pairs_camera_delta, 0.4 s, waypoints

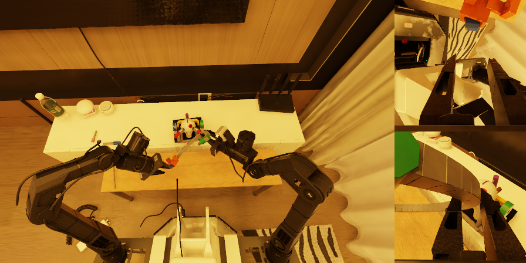R 34 12 797, -78 -46 43, 61 -69 38, 17. L -125 150 755, 61 31 73, 71 -63 -32, 31. Camera 982, 0 -45 -89

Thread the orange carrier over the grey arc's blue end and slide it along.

R: position x=-3 y=+8 z=-12 rotation rx=+4.7 ry=-2.1 rz=-3.9 grip=-17 | L: position x=+6 y=+18 z=-2 rotation rx=+0.1 ry=-0.9 rz=-3.6 grip=-1
